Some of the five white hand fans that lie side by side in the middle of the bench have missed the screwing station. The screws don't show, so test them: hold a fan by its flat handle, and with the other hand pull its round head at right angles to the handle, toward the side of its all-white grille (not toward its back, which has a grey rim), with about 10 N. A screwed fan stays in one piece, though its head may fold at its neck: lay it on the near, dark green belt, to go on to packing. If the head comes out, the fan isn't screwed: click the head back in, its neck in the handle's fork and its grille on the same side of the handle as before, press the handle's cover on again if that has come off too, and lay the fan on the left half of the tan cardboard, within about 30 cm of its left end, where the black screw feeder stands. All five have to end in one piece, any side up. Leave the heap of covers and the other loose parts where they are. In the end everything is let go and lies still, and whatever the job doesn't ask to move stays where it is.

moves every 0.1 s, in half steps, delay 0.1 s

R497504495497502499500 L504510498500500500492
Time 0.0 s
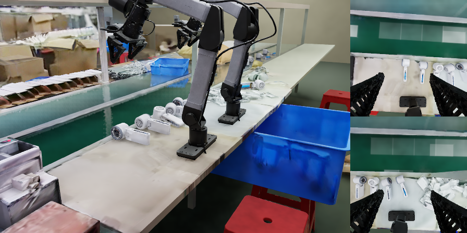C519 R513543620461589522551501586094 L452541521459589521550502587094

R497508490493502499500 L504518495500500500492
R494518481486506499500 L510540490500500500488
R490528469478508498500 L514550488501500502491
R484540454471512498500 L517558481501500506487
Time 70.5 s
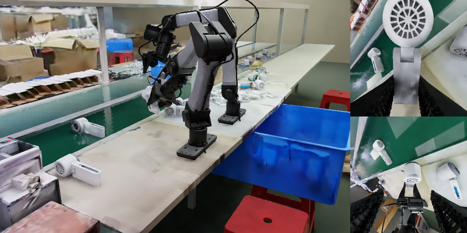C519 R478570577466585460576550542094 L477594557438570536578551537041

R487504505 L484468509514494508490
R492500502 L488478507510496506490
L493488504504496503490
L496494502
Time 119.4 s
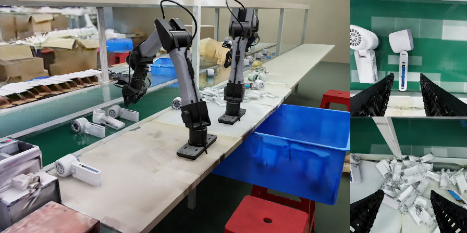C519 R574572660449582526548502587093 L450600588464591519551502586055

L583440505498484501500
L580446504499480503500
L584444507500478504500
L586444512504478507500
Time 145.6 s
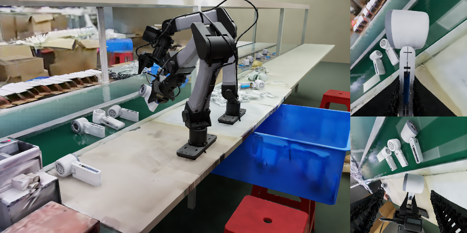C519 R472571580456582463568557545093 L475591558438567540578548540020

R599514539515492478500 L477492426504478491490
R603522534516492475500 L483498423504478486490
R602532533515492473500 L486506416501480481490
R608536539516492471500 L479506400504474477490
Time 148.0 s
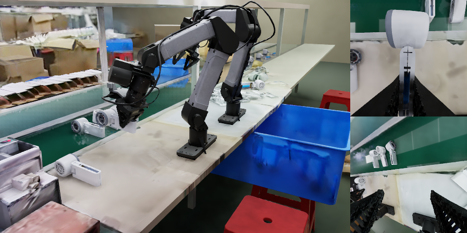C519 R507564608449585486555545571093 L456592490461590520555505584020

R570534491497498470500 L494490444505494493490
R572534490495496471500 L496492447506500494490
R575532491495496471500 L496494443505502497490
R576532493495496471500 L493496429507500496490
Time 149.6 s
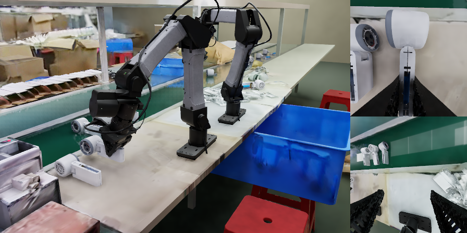C519 R518563616448585496551535579093 L449605464464591519553503585020

R553530471486500474500 L511520503508496498490
R553532471485500472500 L512520505508496498490
R552532469485500472500 L514522504508496498490
R552532469485500472500 L515518506508496498490
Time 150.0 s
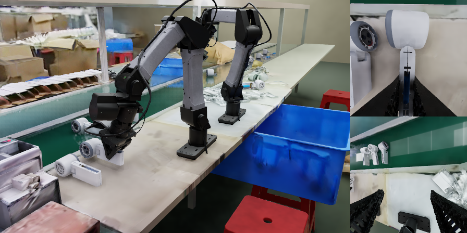C519 R519563616448585496551534579093 L449607464463591519553504585020

R548528471484500475500 L515514506509496495490
R537522473487500480500 L514510504508496498490
R528516476487500484500 L514508504508496498490
R518512479490500490500 L514506504508496498490
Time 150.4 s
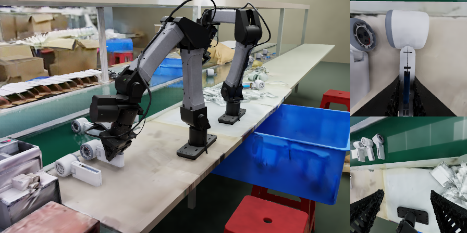C519 R523566615455589494553532578093 L449609464463591519553504584020

R510506485492500493500 L515508506509494495490
R504504491495500498500 L516508507507496496490
L512506509507496496490
L508504507505498497490
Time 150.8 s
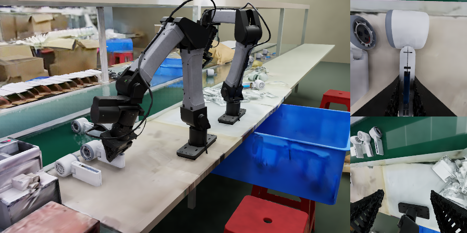C519 R525567613459591491554532577093 L450609464463591520552503585020

L505500504
R496498502
R496498502
R496498502
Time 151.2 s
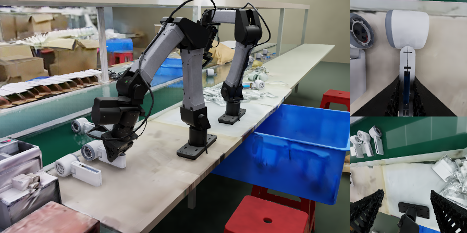C519 R526567612459591491554533577093 L450609464463590521552502585020

R496498500
R496498500
R496498500
R496498500
R496500500
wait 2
L500500500502500499537
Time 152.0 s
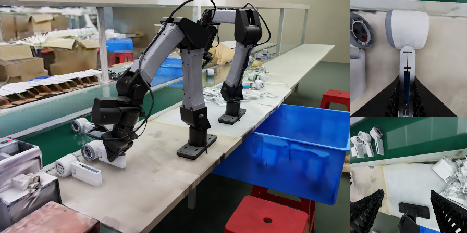C519 R525567612458590491554533577093 L450609464463591521552501585020

L500500500500500500537
L500500500500500500528
L501500497
hold
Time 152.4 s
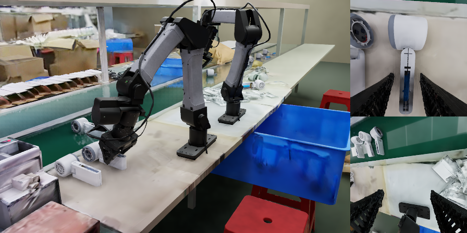C519 R525567612458590490554533577093 L450609465463590522552501586055

hold
L501490497
L501482497
L499458498
L494436494
L491406491495500503500
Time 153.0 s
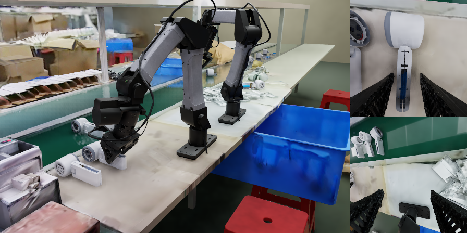C519 R525567612458590490554533577093 L451608465465591523552498586055

L492386493494500506500
L496386497496500505500
L504398503
L508424507
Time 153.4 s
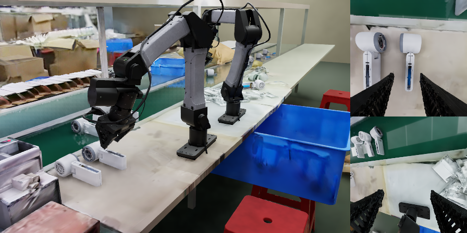C519 R525567612458590490554534577093 L449594463463590521552501586055

L509442509
L507458508
L503466505
L498470501496500505500
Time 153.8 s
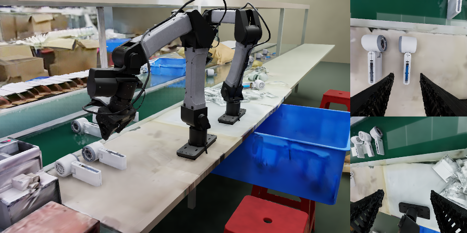C519 R525567612458590490554534577093 L451589464466591523551497586055

L495470498494500506500
L492470498493500508500
L491470496493502508500
L492474498493502508500
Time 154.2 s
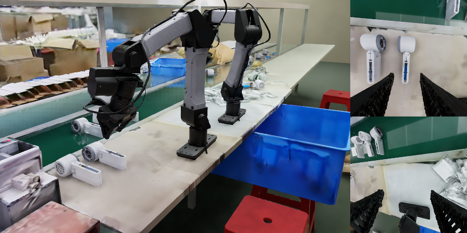C519 R525567612458590490554534577093 L451588465466591523551497586055

L495484498496502505500
L498496501
hold
hold
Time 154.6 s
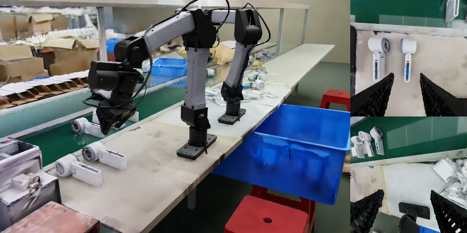C519 R525567612458590490554534577093 L450585464463591521551501586055

hold
hold
hold
hold
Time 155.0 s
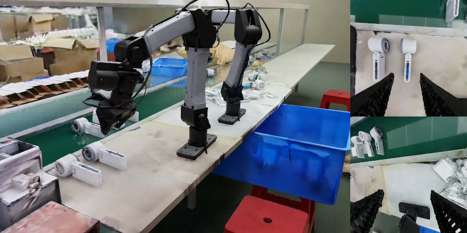C519 R525567612458590490554534577093 L450585464463591521551501586055

hold
hold
hold
hold
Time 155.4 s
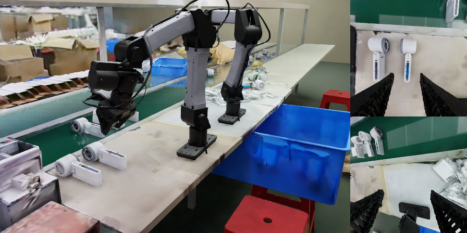C519 R525567612458590490554534577093 L450585464463591521551501586055

hold
hold
hold
hold
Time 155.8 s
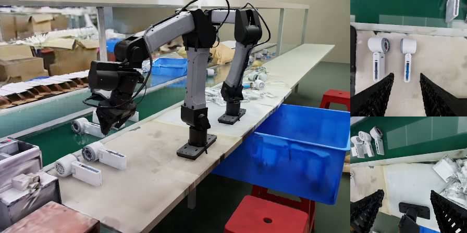C519 R525567612458590490554534577093 L450585464463591521551501586055

done
